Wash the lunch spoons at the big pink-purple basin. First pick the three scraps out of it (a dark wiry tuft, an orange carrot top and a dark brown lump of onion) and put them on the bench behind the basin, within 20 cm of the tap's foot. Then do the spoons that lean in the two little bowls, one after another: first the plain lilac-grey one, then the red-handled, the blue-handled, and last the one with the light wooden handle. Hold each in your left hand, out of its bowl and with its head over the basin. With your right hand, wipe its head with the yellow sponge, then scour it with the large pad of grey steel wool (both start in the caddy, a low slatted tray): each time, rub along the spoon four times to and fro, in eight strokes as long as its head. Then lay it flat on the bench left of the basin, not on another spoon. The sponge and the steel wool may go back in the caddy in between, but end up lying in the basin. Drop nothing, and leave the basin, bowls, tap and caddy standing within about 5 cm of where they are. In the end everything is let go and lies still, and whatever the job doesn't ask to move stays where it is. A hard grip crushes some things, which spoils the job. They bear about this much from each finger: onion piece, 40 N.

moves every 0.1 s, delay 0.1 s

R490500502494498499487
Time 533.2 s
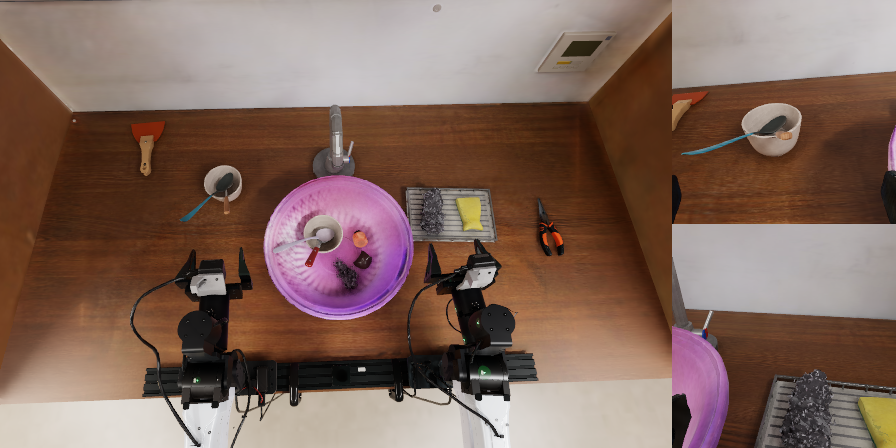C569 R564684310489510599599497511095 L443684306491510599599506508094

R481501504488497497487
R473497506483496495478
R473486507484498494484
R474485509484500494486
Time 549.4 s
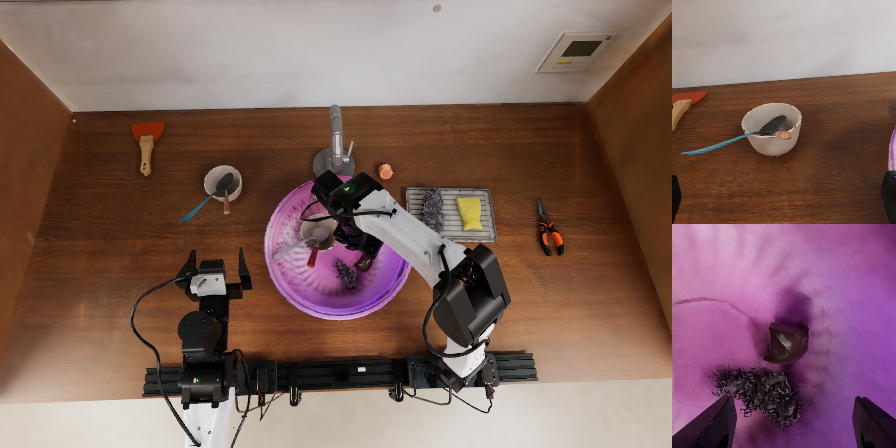C569 R518704311519598496584482450053 L443684306491510599599506508094

R492495503
R493495503
R493495503
R493495503
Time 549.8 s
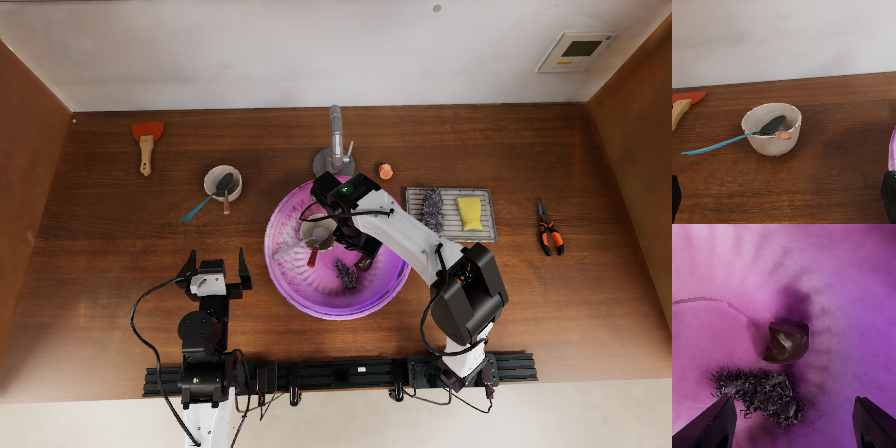C569 R518703311519598496584482449053 L443684306491510599599506508094

R494496503
R497497502
R500499502
hold
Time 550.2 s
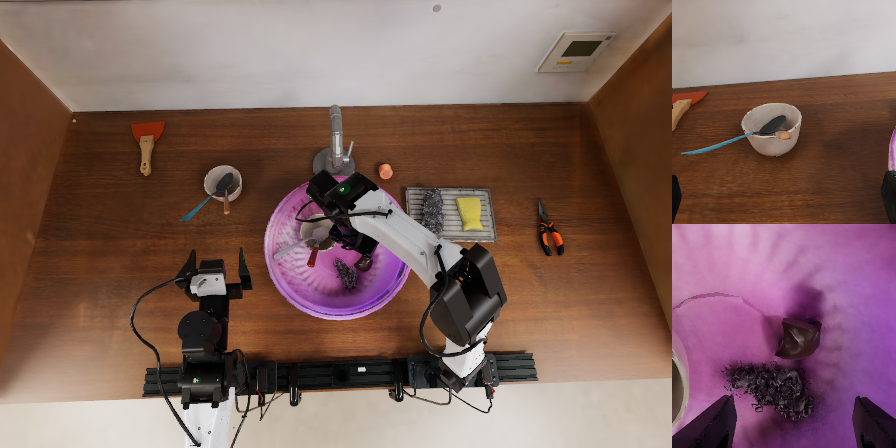C569 R516703312517598498585484450053 L443684306491510599599506508094

hold
hold
hold
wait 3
R506507496498506498500
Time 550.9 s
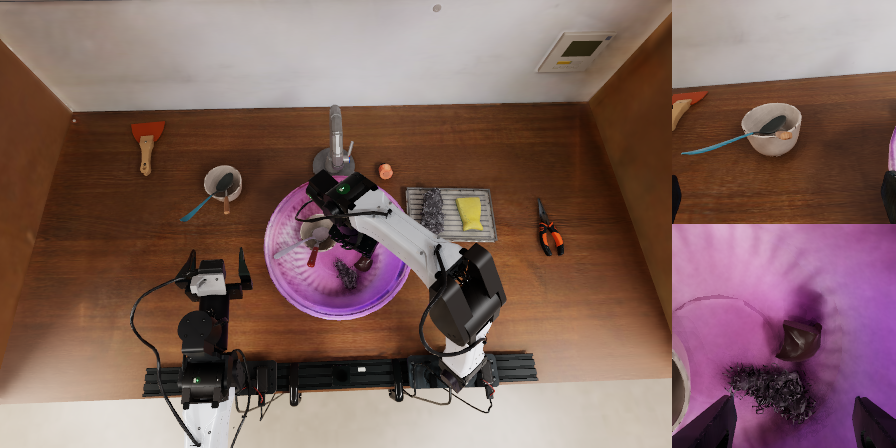C569 R516703312518598498585484450053 L443684306491510599599506508094

R511515492497512496500
R511529492495517494500
R511540491494519493500
R510534492494515494500
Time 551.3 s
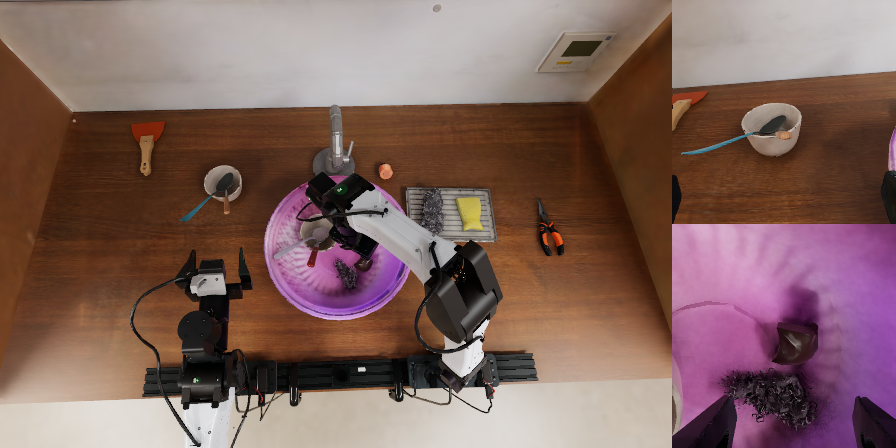C569 R517708311522597494578479441053 L443684306491510599599506508094

R512531492496510496500
R511527493498506499500
R512525492497504499500
R513523491496503499500
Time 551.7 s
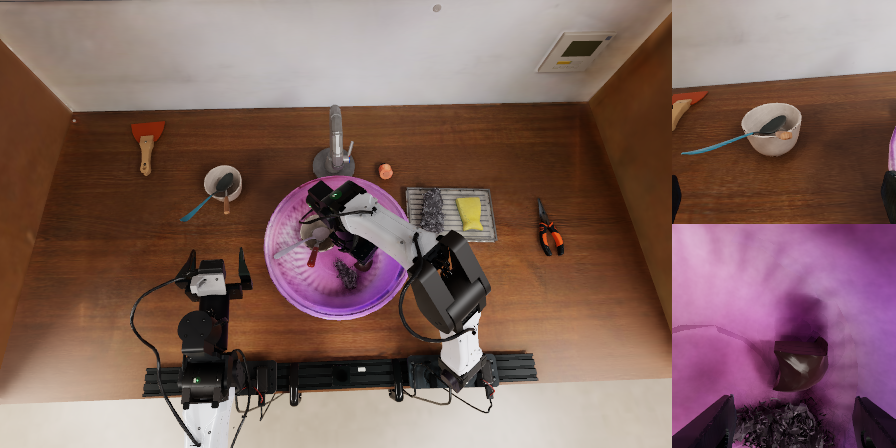C569 R518717311523597492574477436053 L443684306491510599599506508094

R512521492497503499500
R512521491496502499500
R512519491496502498500
R512517492496502498500
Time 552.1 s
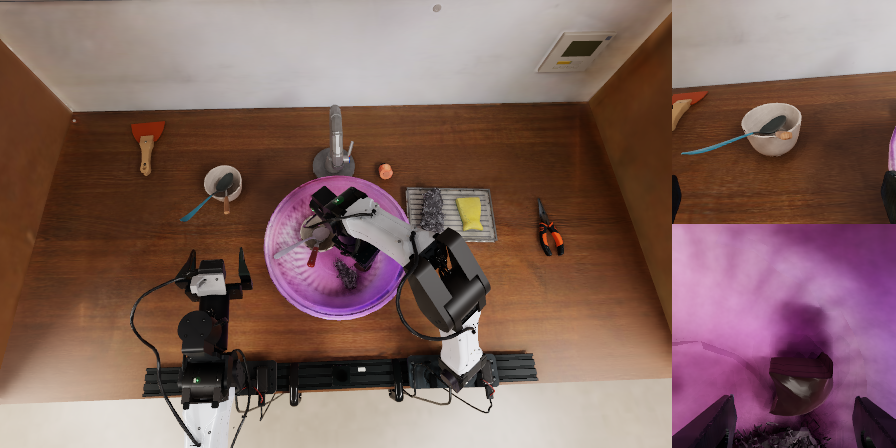C569 R519722311523597492573477436053 L443684306491510599599506508094

R511514492496502499500
R510513493497502499500
R509514493497502499500
R508515493497501499500
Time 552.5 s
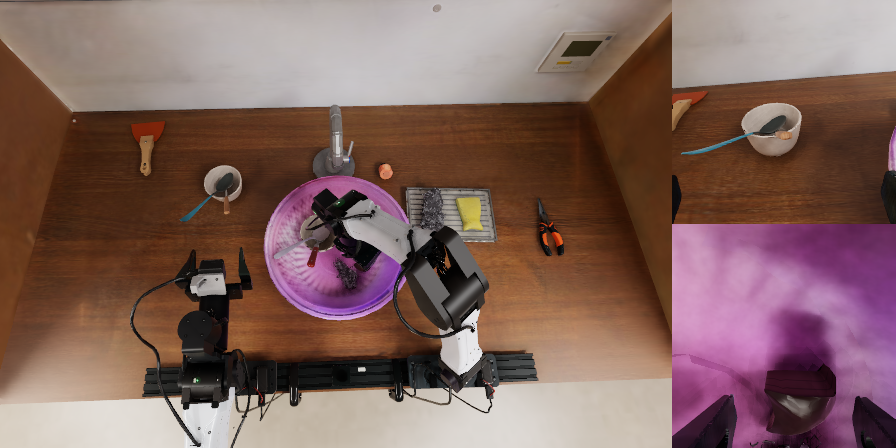C569 R519724311523597492573477435053 L443684306491510599599506508094

R509513492496501499500
R509510492496501499495
R509507493496501499495
R508507493497501499495
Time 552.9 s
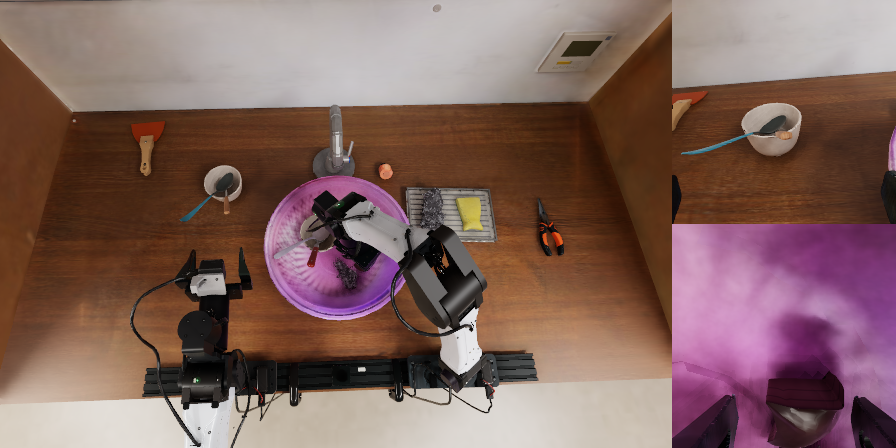C569 R520726310523597492573477435049 L443684306491510599599506508094

R508507493497501499495
R508506493497501499500
R506504495497501499500
R503502497
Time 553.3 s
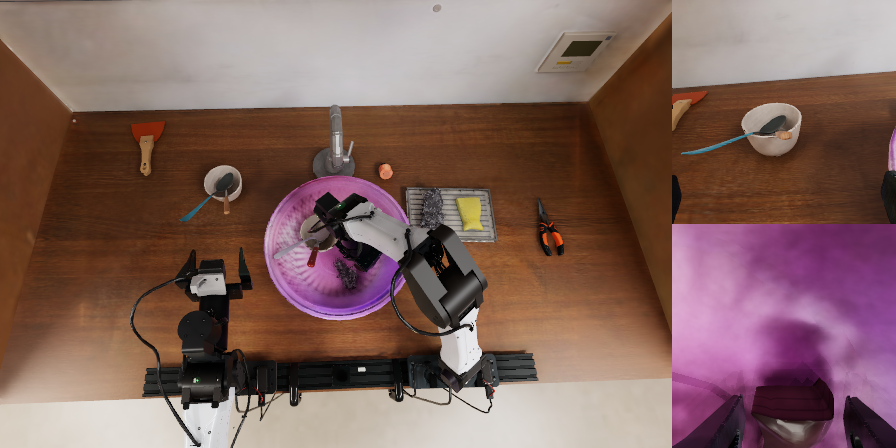C569 R521727310524596490572475435045 L443684306491510599599506508094

R501502497
R500501498
R500501498
hold
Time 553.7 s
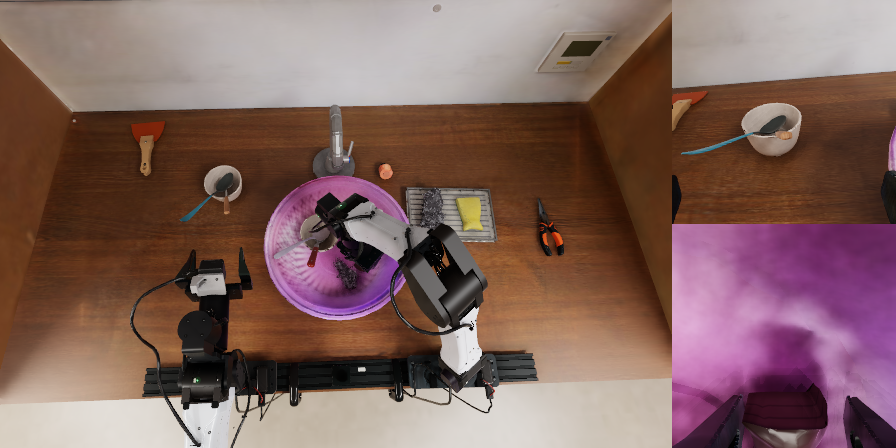C569 R522727309525596489572475435045 L443684306491510599599506508094

R499500499499500501495
R500500499499500501495
R499500499500500501495
R500500499500500500495
R500500499500500500495
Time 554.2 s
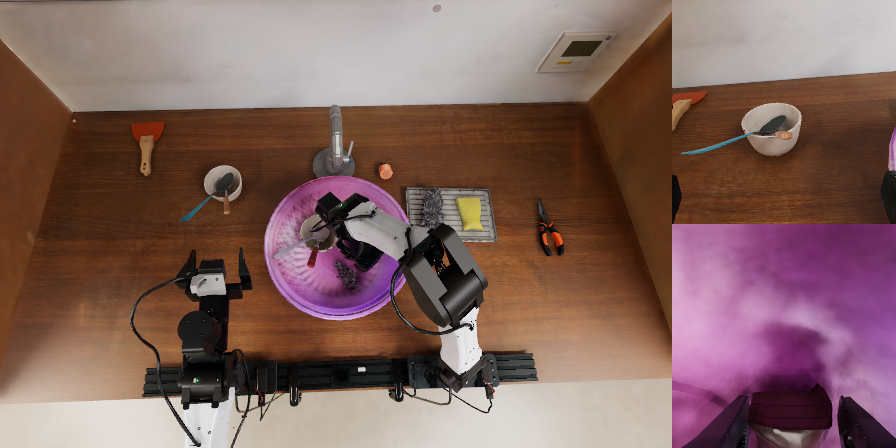C569 R521728309523597489572475435037 L443684306491510599599506508094

R501500499500500500495
R501500499500500500495
R501499499500500499495
R501499499500500499495
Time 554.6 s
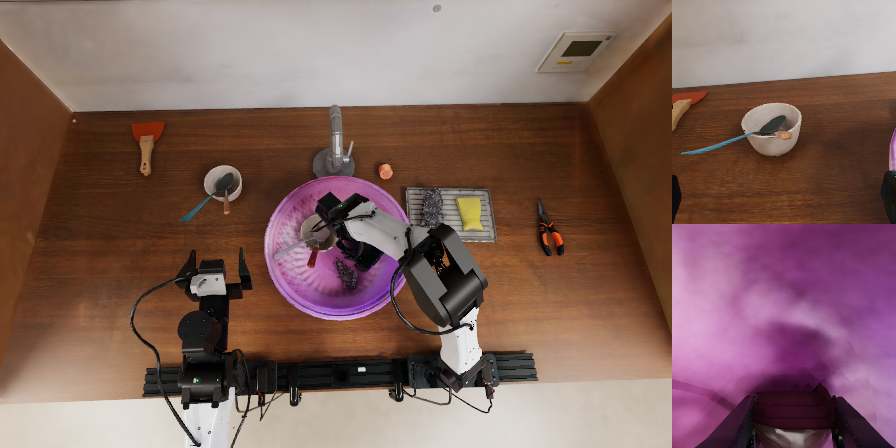C569 R521728309523597489572475435032 L443684306491510599599506508094

R501499500500500499495
R501499500500500499495
R500499500500500500495
R500499500500500500495
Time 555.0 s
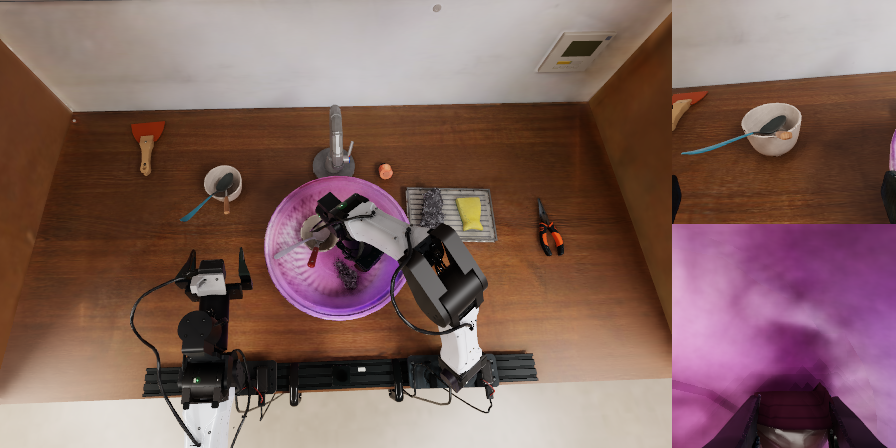C569 R521728309523597489572475435029 L443684306491510599599506508094

R500499500500500500508
hold
hold
hold
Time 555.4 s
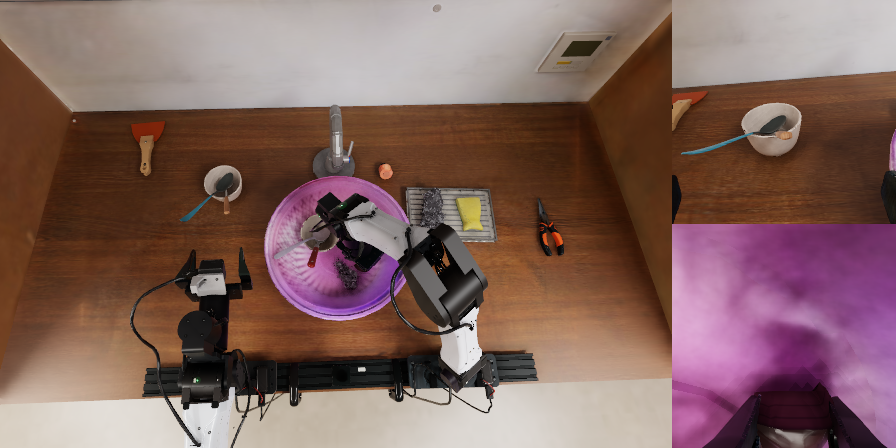C569 R521728309524597489572475435029 L443684306491510599599506508094

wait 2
R497485498
R495470496
R492468499
R486459515509497506500
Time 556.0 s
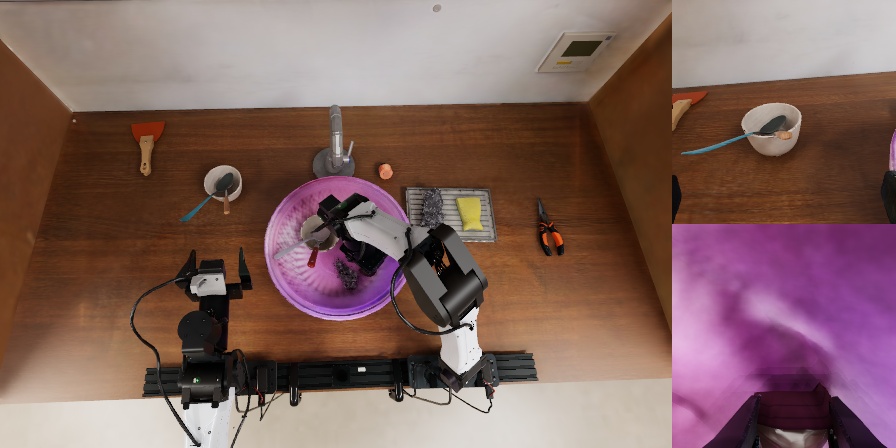C569 R524723306528595483570468437029 L443684306491510599599506508094

R486453523513495508500
R489449526515493508500
R493448531517490507500
R497449535518488506500
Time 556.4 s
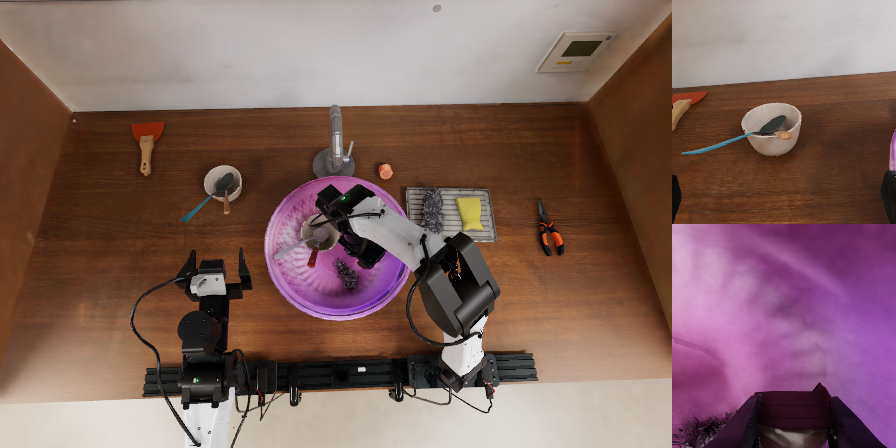C569 R522713310523597492575477437029 L443684306491510599599506508094

R500449537518487506500
R502460529514491504500
R503461532515490504500
R503460535516489504500
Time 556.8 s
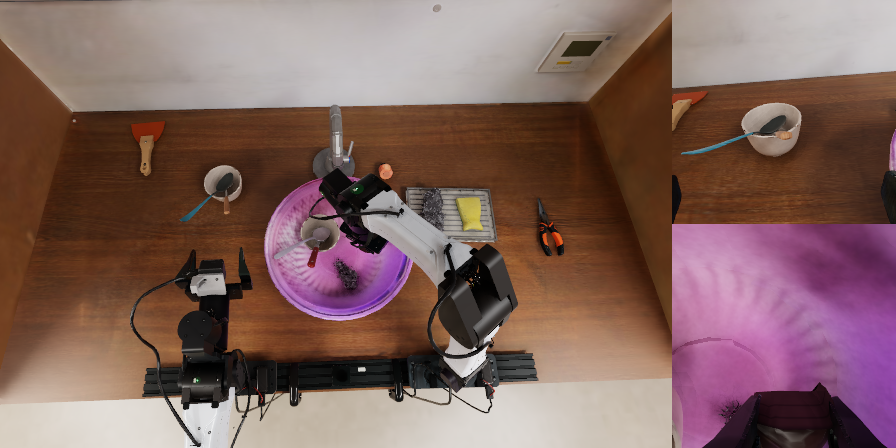C569 R523703317519598505582487444029 L443684306491510599599506508094

R504456540518489505500
R503454546519488505500
R504456549518487504500
R505460549517486502500
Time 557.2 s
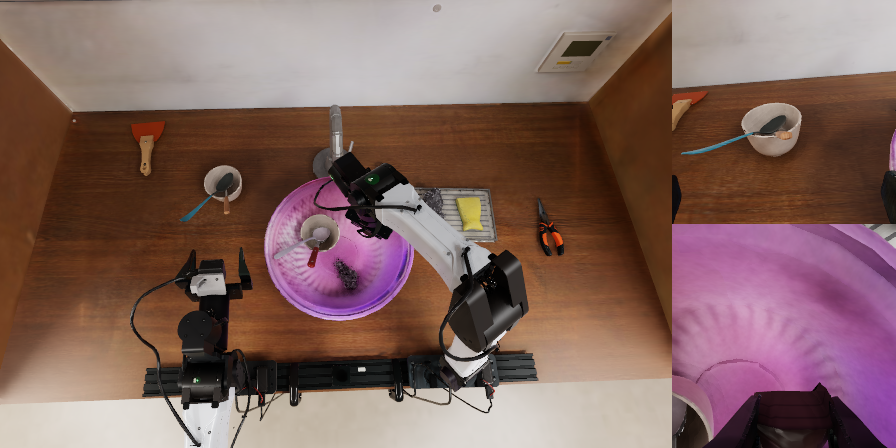C569 R524696327514598517586497450029 L443684306491510599599506508094

R506466551516486500500
R506472552514486499500
R507477554513486498500
R505486540509489497500
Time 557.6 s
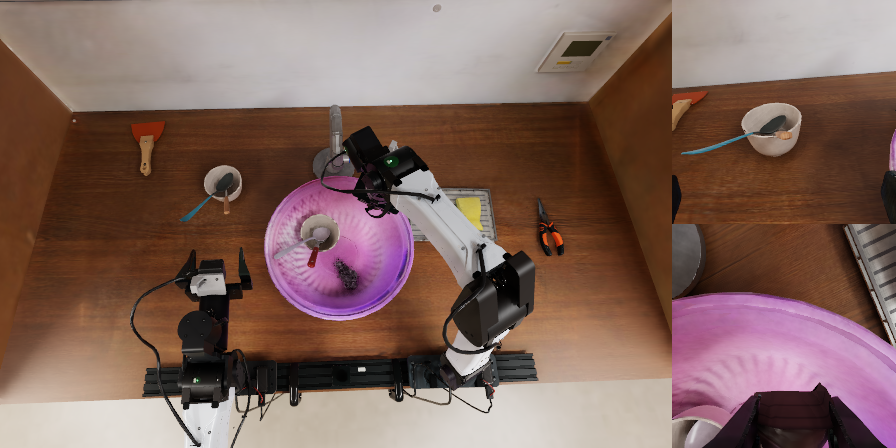C569 R527689341509595531592505460029 L443684306491510599599506508094

R505491539508489496500
R504490544509489497500
R506489553510489497500
R505490540508491498500
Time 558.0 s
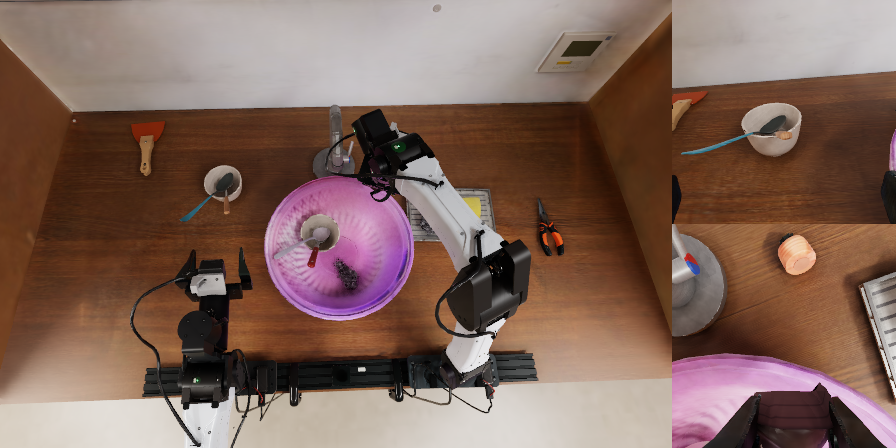C569 R530689353508593536595503470029 L443684306491510599599506508094

R503490540508490498500
R502489544509489499500
R503489552510488499500
R503492538507491499500
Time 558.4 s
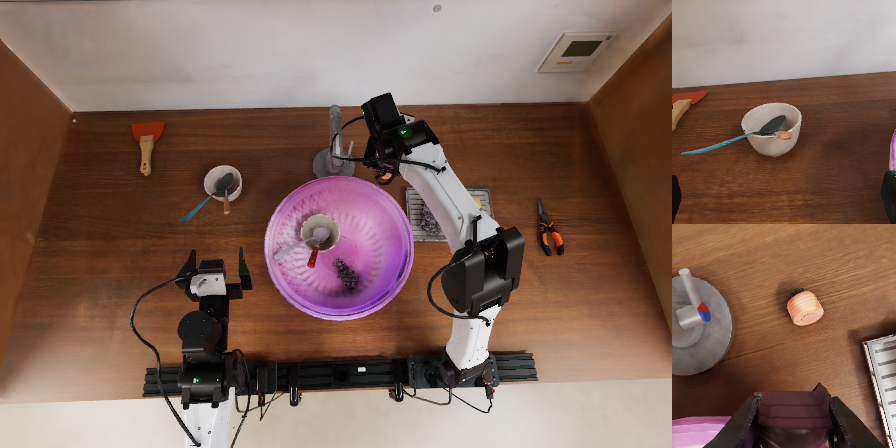C569 R532689364507590542597503477029 L443684306491510599599506508094

R502492538507490499500
R500491543508489500500
R502490551510487500500
R502492538508490500500
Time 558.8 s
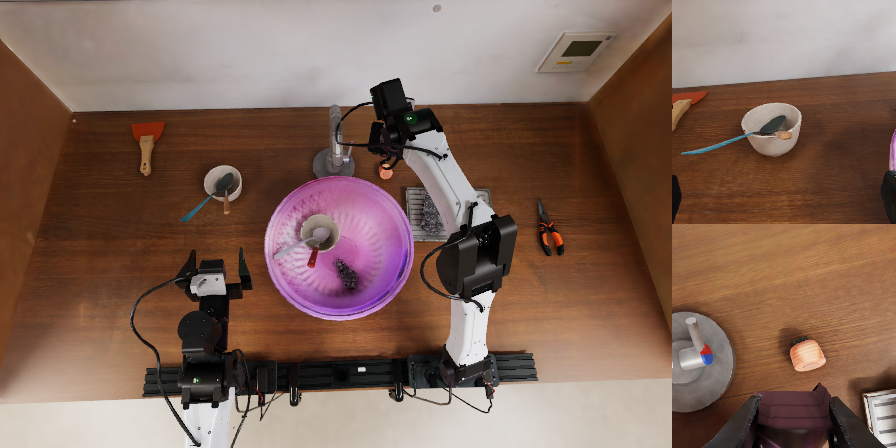C569 R535690375505588547599502485029 L443684306491510599599506508094

R501502534507488499500
R498508536507486499500
R499514541507484499500
R501525532503484499500
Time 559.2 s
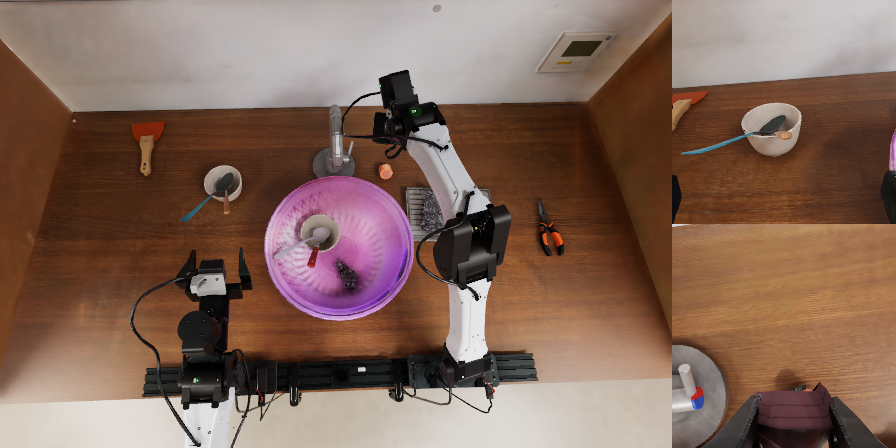C569 R537694385502586551600501495029 L443684306491510599599506508094

R499530522501484499500
R496532516500484499500
R494522510500488500500
R495531505498488500500
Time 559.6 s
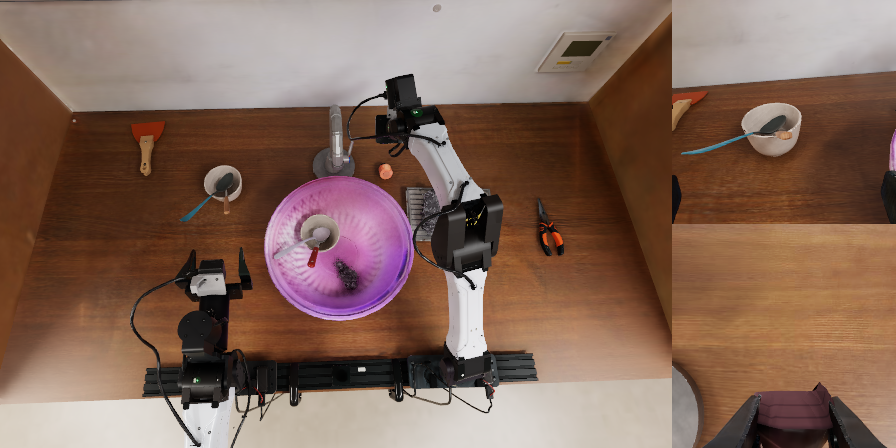C569 R538705390496586550600499509029 L443684306491510599599506508094

R496538504498488500500
R497543503497488499500
R498544502497491499500 L507500497497499498495
R497540502498493500500 L514501493493498497495
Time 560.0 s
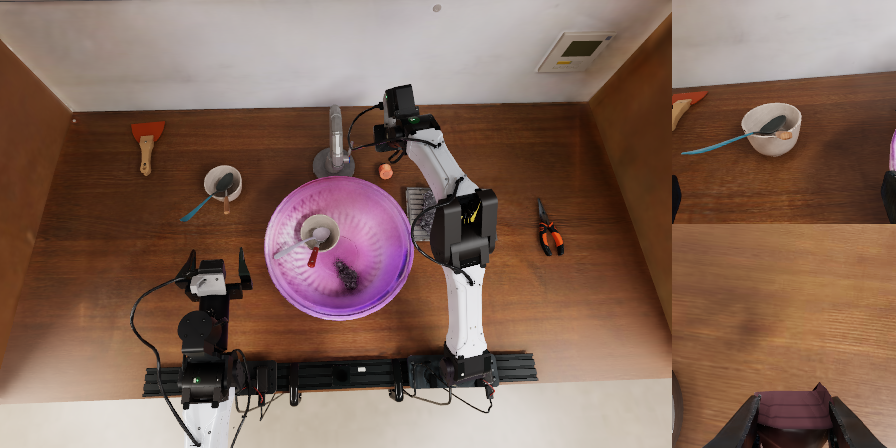C569 R538716390493588547599498517029 L444685306492512599600506507092

R498535503499495501500 L518496489491495495490
R498534503500496501500 L513486488493490494492
R499524503500497501500 L509485488492485493488
R499515501 L506487487491482493492
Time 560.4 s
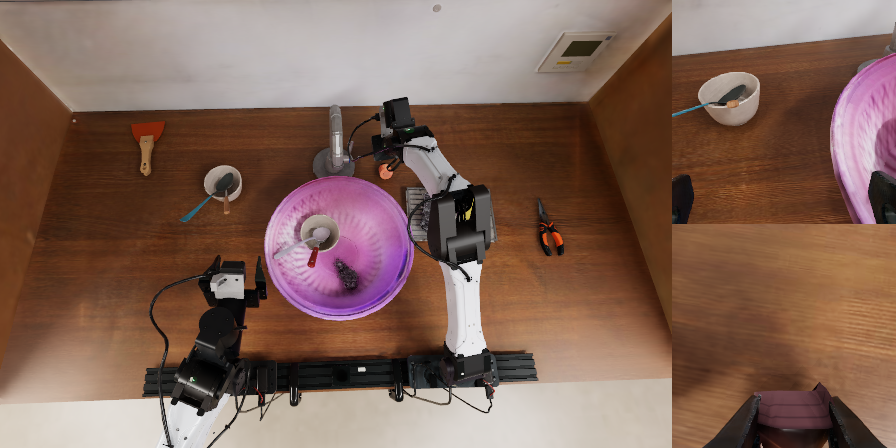C569 R537726390492589546598498520029 L456688302499529596600504500078

R499506503 L506486488492481492489
R499502504 L507484489494480490492
R499502504 L511483491495480488490
R499502504 L516482492496481486493
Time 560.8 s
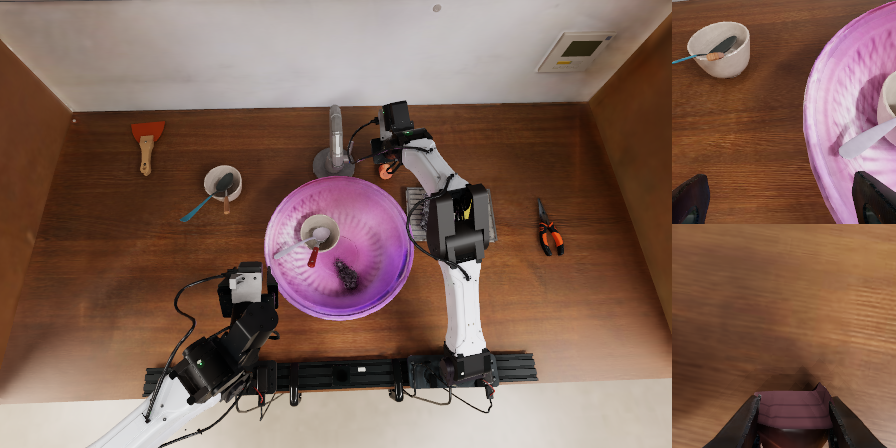C569 R537726390492589546598499521029 L462689296489548587599507508064

R499503503501499501519 L521483494497483484492
R499503502501499501519 L525485496497484483495
R499503500500500500510 L527489497495485483500
R500502499 L529492497494487484500
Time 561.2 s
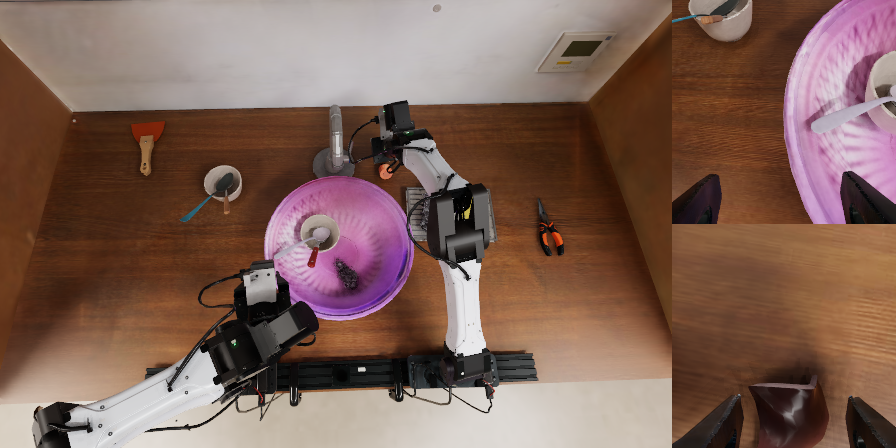C569 R537726391490588547598499522047 L468688293482558579598503520057

R502487497 L529496497492489485500
R503471496 L528498497491491487500
R503465498 L523498497493493489500
R508452498507501501518 L521499498493495491500
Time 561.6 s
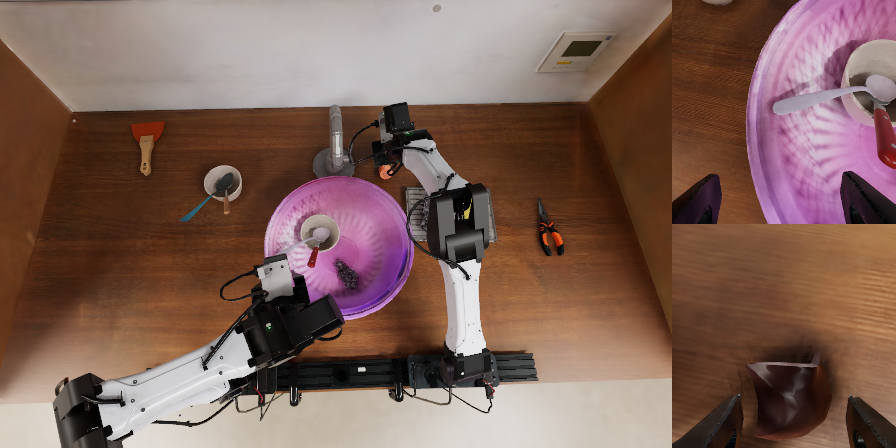C569 R538729386492591540598499522052 L477689293481569570595496530057

R514439495511502502518 L520499498493495493500
R519432487512503502509 L521500499492496494500
R515439493511502502500 L516499499494497495500
R515447489510502502509 L516499500494497495500
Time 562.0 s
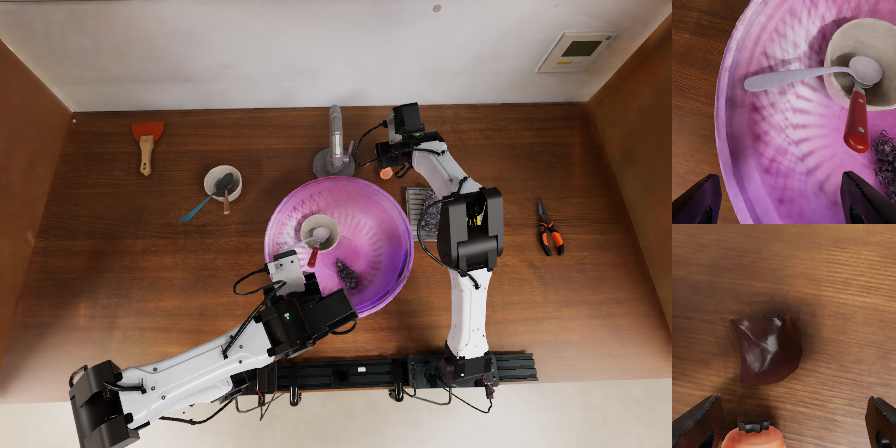C569 R543718383492589545598499519064 L482690293482575564594494533057

R517455482508502501509 L517499501493496495500
R522456475508502501505 L519501502492495495500
R516456485509502501500 L514500502494496496500
R518458484510502501500 L513501503494496496500
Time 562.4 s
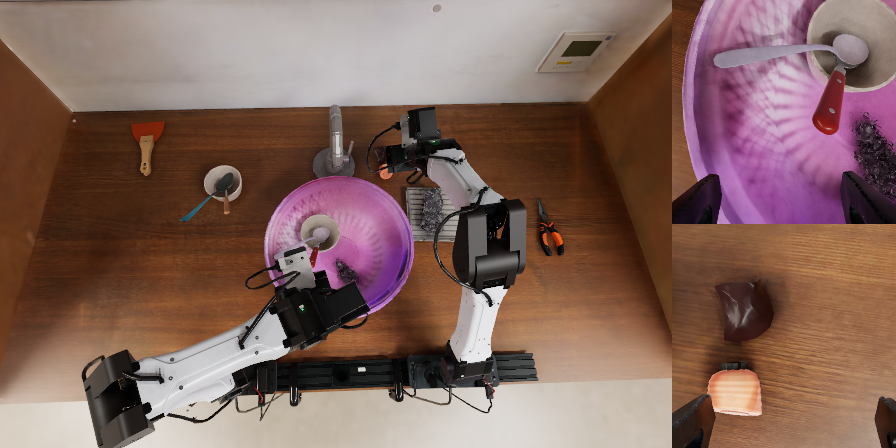C569 R550711375493587549599499516073 L488691292484581556593494536057

R520464479509502501500 L514501505493496496500
R526469471508502501500 L517502506492495496500
R520469481508502501500 L513501505494496497500
R519472480509501501500 L513501504494496496500
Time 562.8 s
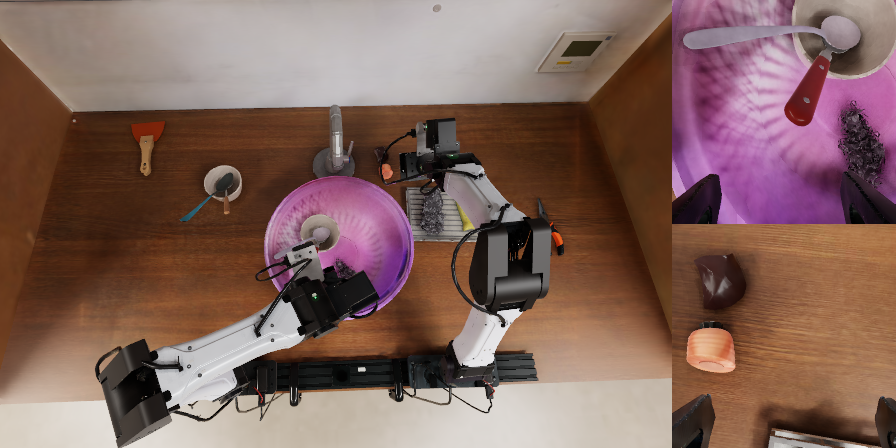C569 R557708368494585552599499513073 L492693293485585550592494539057

R520478477509501501500 L514502505493495496500
R525482469508501501500 L517503507492495496500
R519480479507501500500 L513502506493496497500
R518480480508501500500 L513502505493496497500
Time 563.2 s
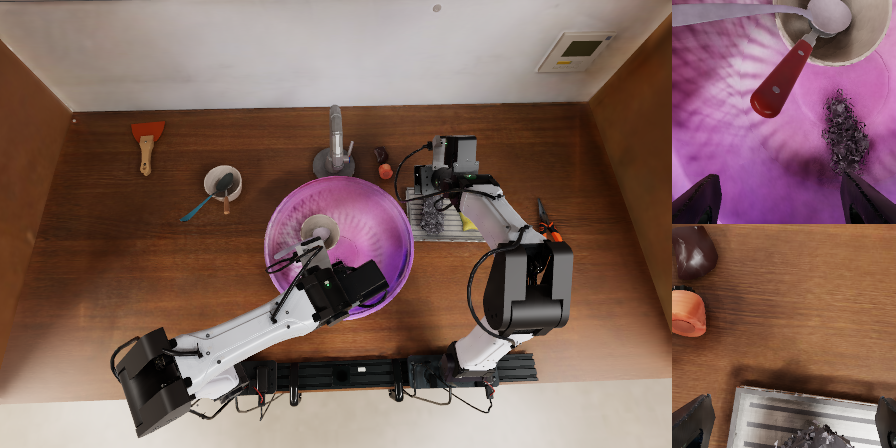C569 R565708359495583555599499510073 L497694295486589543591494542057

R519482478509501500500 L515502506493496496500
R525485470508501501500 L518504508492495496500
R519484480507501500500 L513503506493496497500
R517484480508500500500 L513503505493496497500
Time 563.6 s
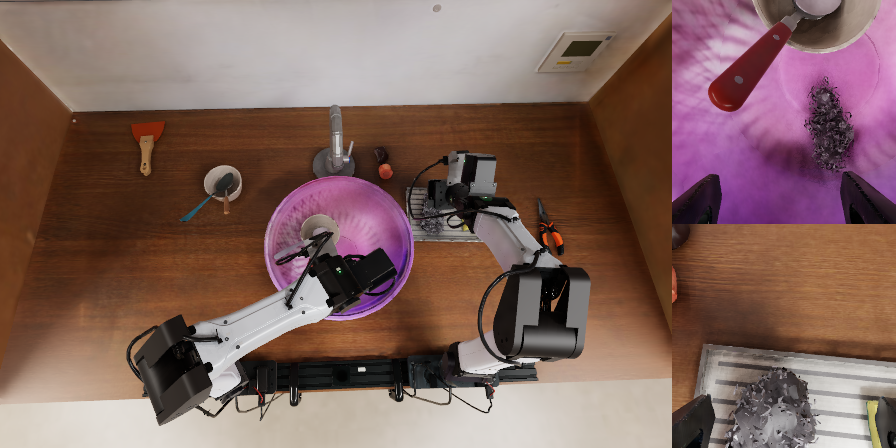C569 R573708350496581558600499507073 L502696296488593535589495545057

R518486478508500500500 L514503506492496496500
R525487470508501500500 L517504508491495496500
R517485481507500500500 L512503506493496497500
R516486481508499500500 L513503505493496497500
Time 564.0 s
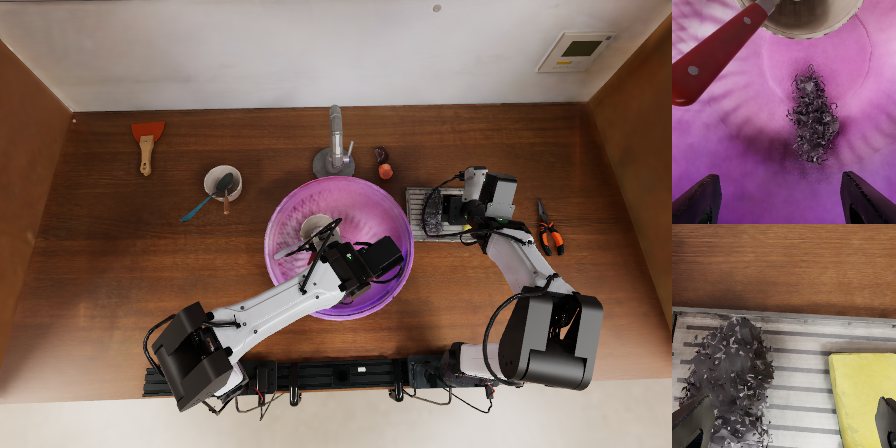C569 R581709342498579561600499504073 L506698298490596527588496548057

R517487479508499500500 L514503505493496497500
R521489474507500500500 L515503507493495497500
R516487480508499499500 L512503506494496497500
R512487485508498499500 L510502505495496497500
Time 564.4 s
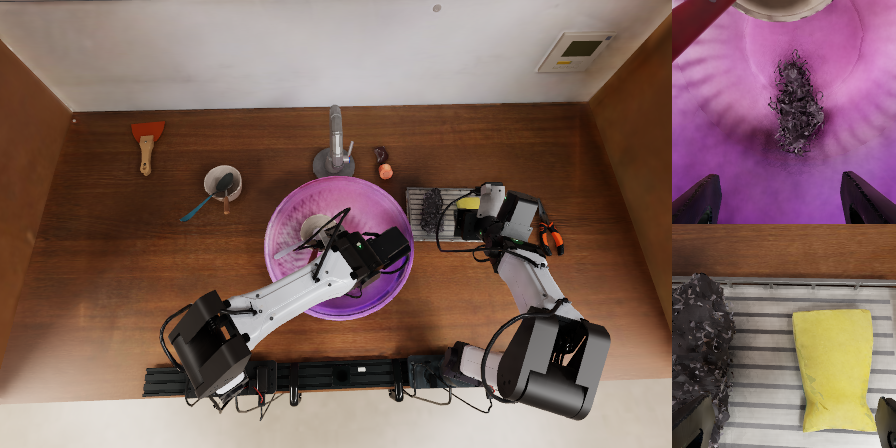C569 R588710334499577564600500502073 L510700299492598520586497550057

R509488488507498499500 L509502505495497498500
R508488490506498499500 L508502505495497498500
R506487492506498499500 L506502505496497499500
R504487494506499499500 L505501504497497499500
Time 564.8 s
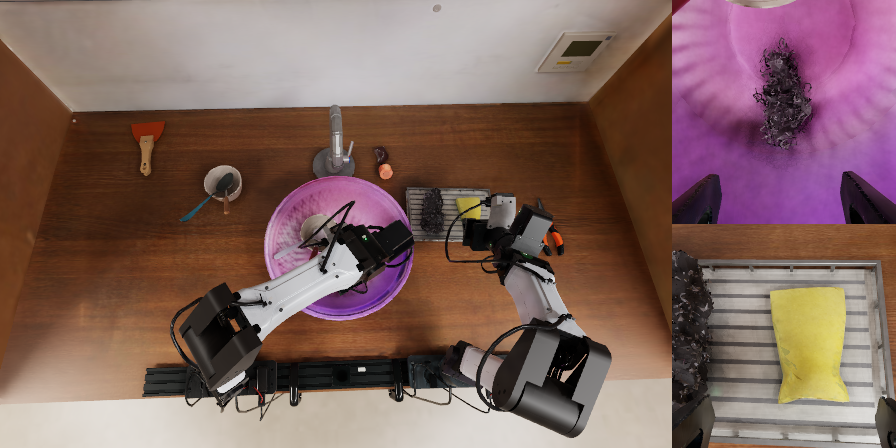C569 R592710329499575566600500502073 L513701299493599515585498552057

R503488495505499499500 L504500504498497499500
R504489496505499499500 L504500505498497499500
R505488496505499498500 L504500505497497499500
R504489495505499498500 L504501505497497499500
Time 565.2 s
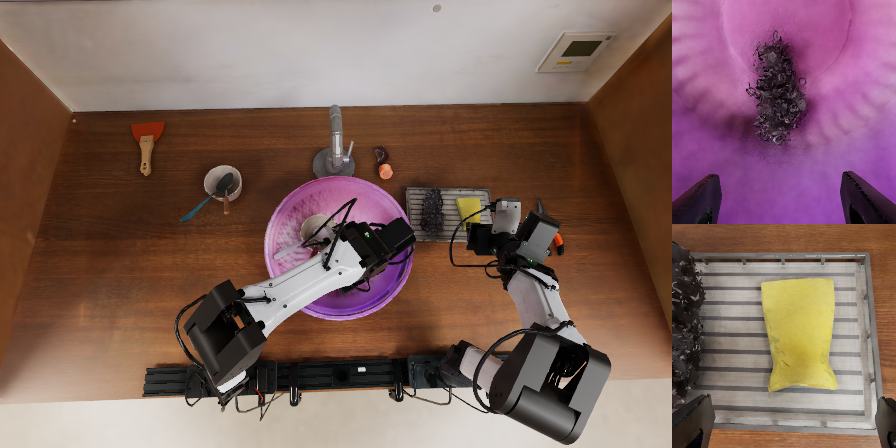C569 R594710327499574567600501501073 L515701300495599513585498553057

R502488497505499498500 L502501504498498500500
R500488499505499499500 L501500504
R499488502505499499500 L500499504
R499487502505499499500 L500499504
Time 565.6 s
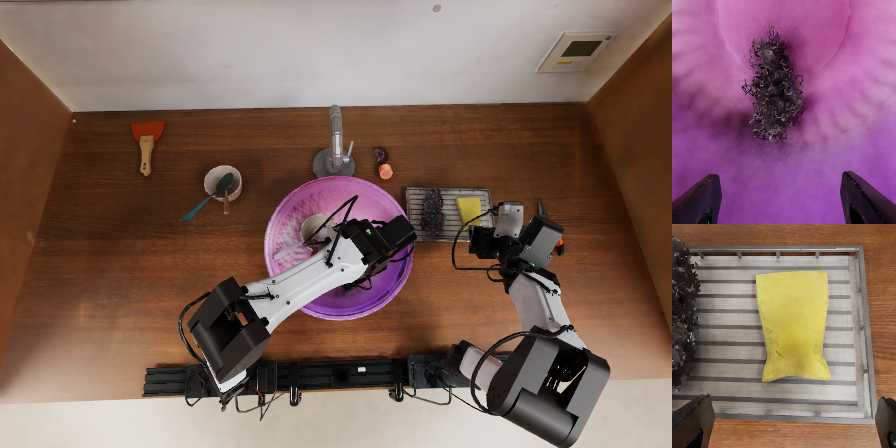C569 R594710326499574567600501501073 L515701300495599512585498553057

R500488502504499498500 L500499504
R500488502504499498500 L500500503
R500491501503499499500 L500500502
R500495501
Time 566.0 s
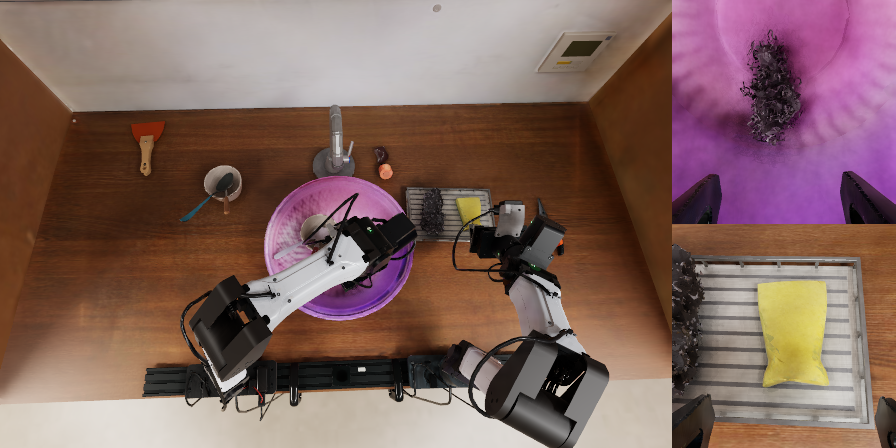C569 R594708326499572570600499502073 L515701301494599511584499554057

R500497500
hold
hold
hold
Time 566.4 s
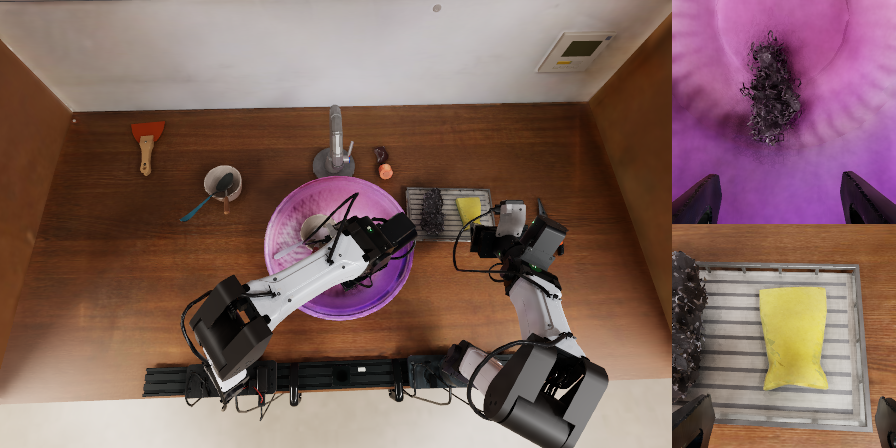C569 R594707326499571570600499503073 L515701301494599511584499554057

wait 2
L500515500
L500530499500499500500
L497542498
L491546494497499503500
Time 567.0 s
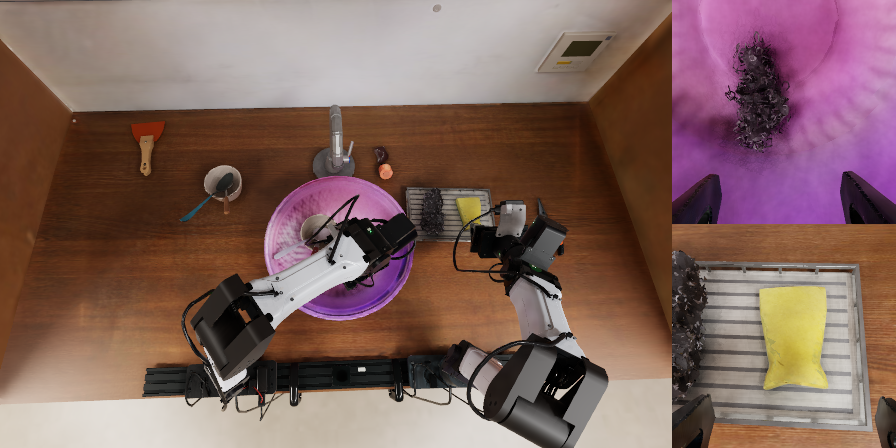C569 R594707326499571570600499503073 L517707302496599513584496555057

L491533494498499503500
L492527495
L494525497
L493526497
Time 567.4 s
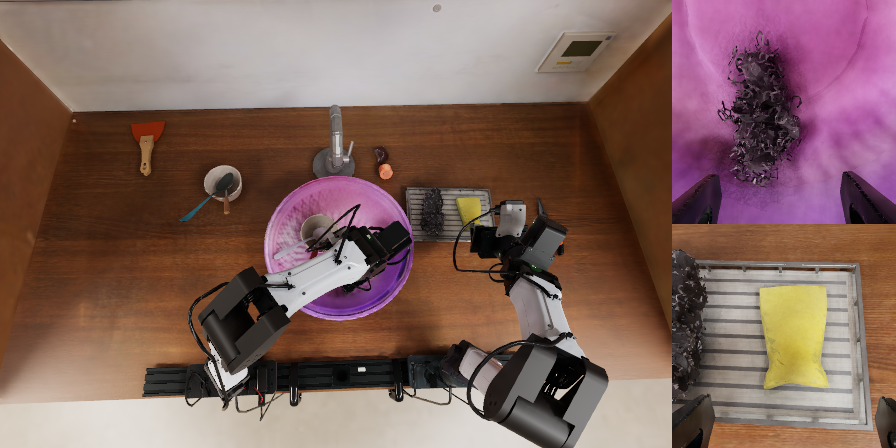C569 R594707326499572570600500503073 L516716302496599512583497556057

L491525496498500503500
L492521496
L493519496
L493517496
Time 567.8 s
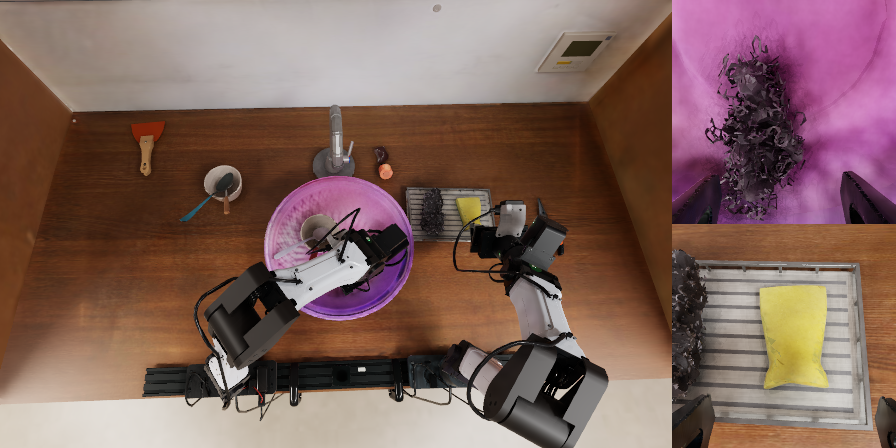C569 R594707326499572570600500503073 L516720302495599511583498556057

L493517496
L493516496
L493516495
L493515495
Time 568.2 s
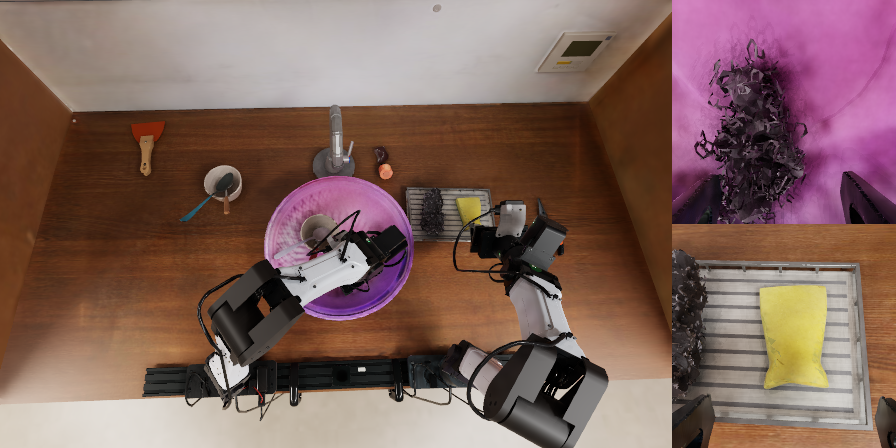C569 R594707326499572570600500503073 L516723302495599511583498556057

L493512495
L493510495
L493508495
L493508495
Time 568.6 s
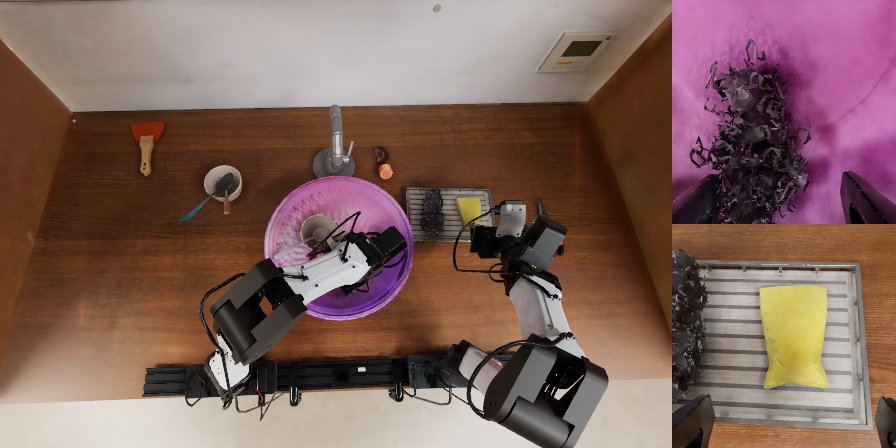C569 R594707326499572570600500503073 L515724302495599511583498556057

L493508495
L493508495
L495505497
L498502499500501500495
L499501500500501500495
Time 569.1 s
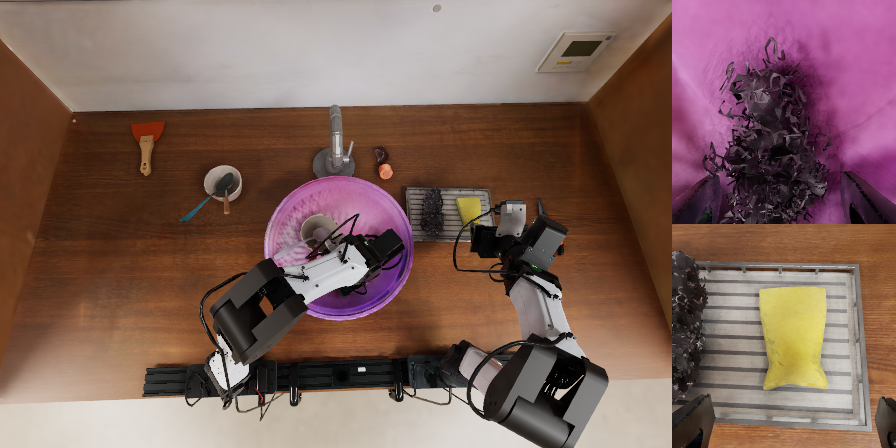C569 R594707326499571570600499503073 L514726301494599511583499556053

L498501499500501500495
L498501499500501501495
L497501498500501501495
L497500498500501501495
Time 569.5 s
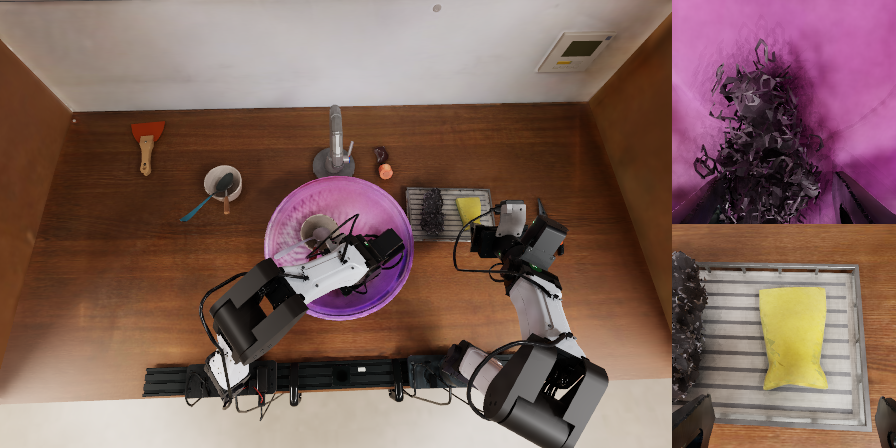C569 R594707326499571570600499503073 L515726302495599511583498556047

L497500498500500501495
L497500498500500501495
L498500498499500501495
L498500499499500501495
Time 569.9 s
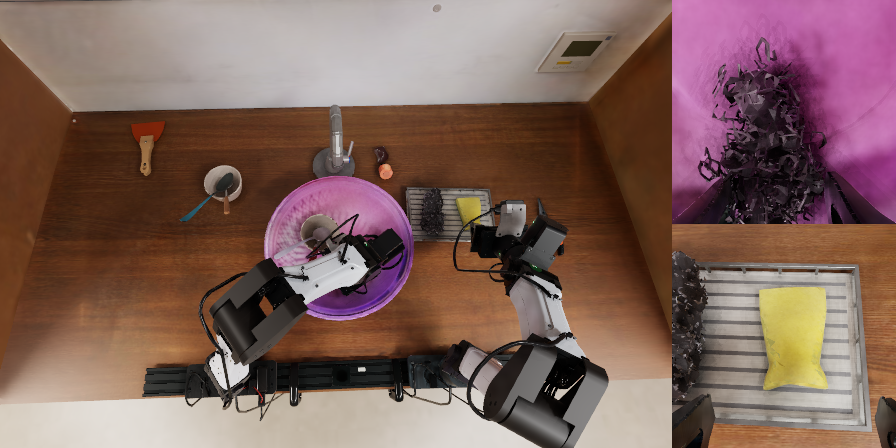C569 R594707326499571570600499503073 L515726302495599512583498556039

L498500499500500501495
L499500499500500501495
L499500499500500500495
L499500499500500500495
